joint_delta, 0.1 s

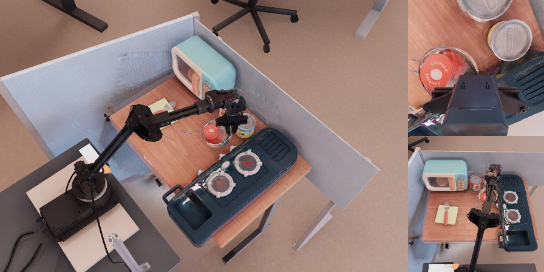R joints -13 45 -41 -2 84 -71, 445 -103 94, 0 -1 -100, 85 -53 1, 7. Camera -10 -542 1068, 33 41 -85, 79 -62 0

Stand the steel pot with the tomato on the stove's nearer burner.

R489486522499489460493
